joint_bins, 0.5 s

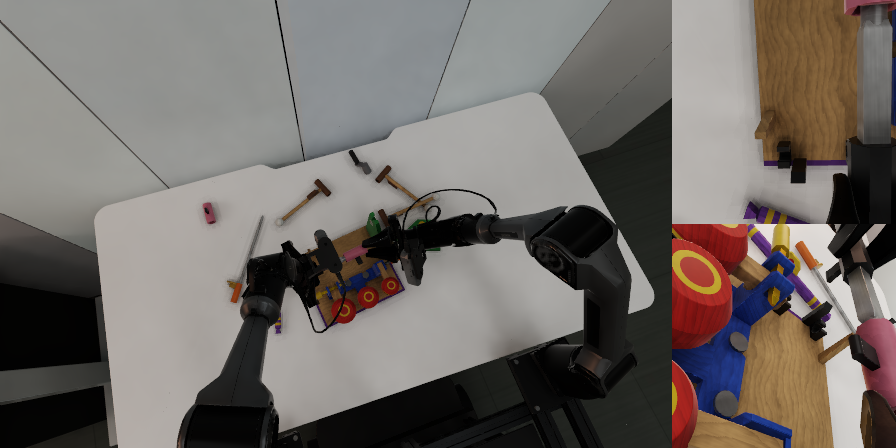R joints 12 136 -60 -67 -57 -30, 361 -21 106, 24 91 -35, 69 9 72, 21. L joints -28 116 -69 -15 42 72, 349 126 105, 7 -24 -97, -99 -11 -5, 22. Camera 197 119 916, 29 -10 -95, -33 -94 0

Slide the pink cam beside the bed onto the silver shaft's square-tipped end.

128 128 128 128 128 128 0 122 132 121 130 130 121 0
